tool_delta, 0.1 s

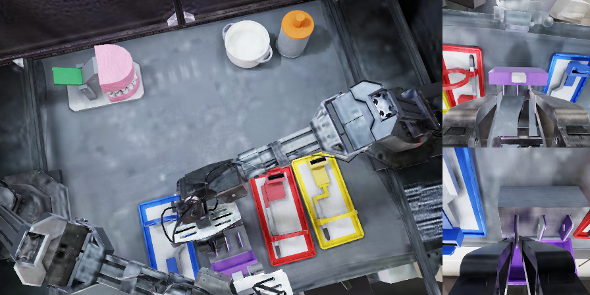R -20 820 -25, 17 87 -47, 95 -2 32, 3. L 32 745 -75, -6 99 16, -94 0 -33, 35. Camera 887, 0 97 24, 100 1 0

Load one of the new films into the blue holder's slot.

R491496486502500500497 L500500500500500500501
